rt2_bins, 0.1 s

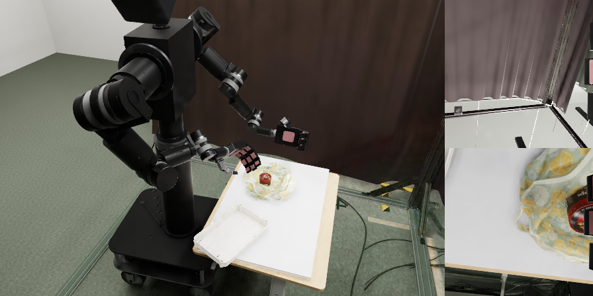R 375 94 146, -14 26 -96, 88 47 -1, 68, tips -28 90 162, -18 160 186, -23 185 163, -20 204 135. L 610 337 279, 44 -13 89, -58 71 39, 69, tips -25 -97 159, -17 -168 178, -24 -191 154, -22 -209 125. Base. Camera 602 -1279 1244, -19 80 -56, 97 23 0

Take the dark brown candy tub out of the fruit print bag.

0 128 128 128 128 128 128 108 128 128 128 128 128 128 128 128 128 128 128 128 128 128 128 128 128 128 113 128 128 128 128 128 128 128 128 128 128 128 128 132 129 130
